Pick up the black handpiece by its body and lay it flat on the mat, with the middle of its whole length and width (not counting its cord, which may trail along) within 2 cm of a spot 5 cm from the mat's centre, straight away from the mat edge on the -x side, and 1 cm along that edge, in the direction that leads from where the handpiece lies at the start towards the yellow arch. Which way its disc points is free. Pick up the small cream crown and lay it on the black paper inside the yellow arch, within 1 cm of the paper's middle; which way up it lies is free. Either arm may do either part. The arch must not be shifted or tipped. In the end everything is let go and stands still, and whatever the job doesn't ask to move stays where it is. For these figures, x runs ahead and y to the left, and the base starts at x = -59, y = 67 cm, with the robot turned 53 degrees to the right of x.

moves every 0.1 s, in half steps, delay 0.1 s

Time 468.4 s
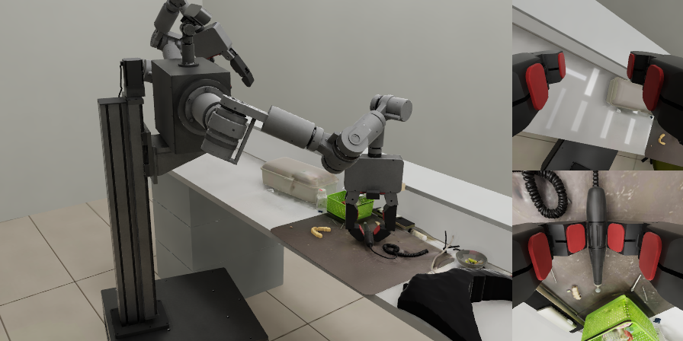C520 R589713657500600500401500511023e551625605 L478623840553583520574467441106e392577859 E500539

R500492500500500500540
R500488500500500500540
R500486500500500500540
R500482500500500500534
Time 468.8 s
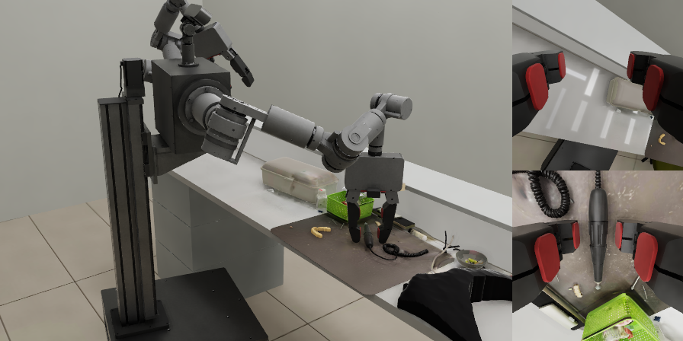C520 R589711657500600500401500511082e552624605 L478623840553583520574467441106e392577859 E500539

R500478500500500500515
R500476500
R502476501
R500478500
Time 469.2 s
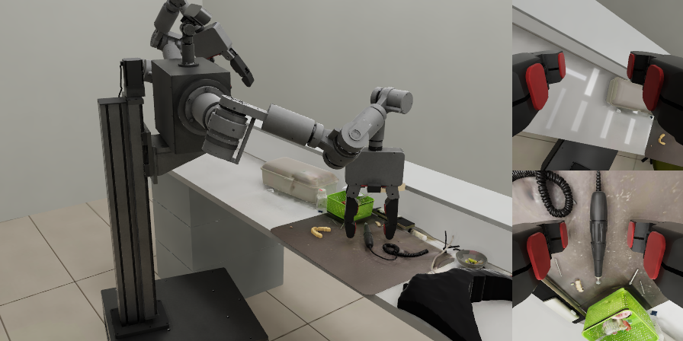C520 R589706657500600500401500511106e552622606 L478623840553583520574467441106e392577859 E500539

R500480500
R500488500
hold
hold
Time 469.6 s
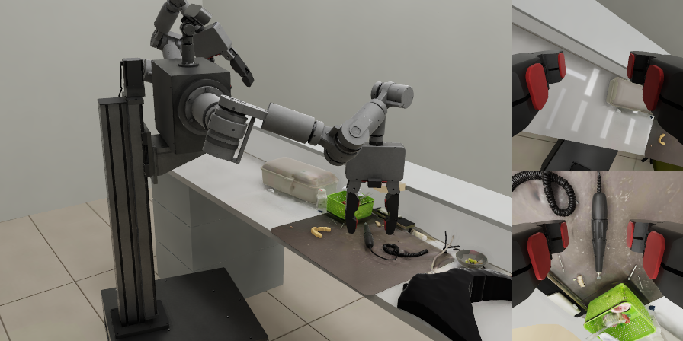C520 R590703657501600500401501511106e553620605 L478623840553583520574467441106e392577859 E500539

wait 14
R500496494500498500500e500502489
R500486472504490500500e503500463
R497472444508480501500e503498429
R494460412508472501500e500492404
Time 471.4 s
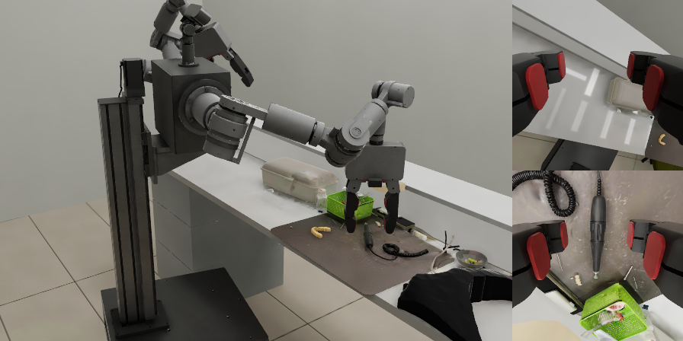C520 R589701654500600503400500505106e553620600 L477623840553583520574467442106e392577859 E500539

R486452388508466501500e492488384
R474446371505460498500e482480372
R462444357501456496500e468474368
R448448354497454497500e459470376
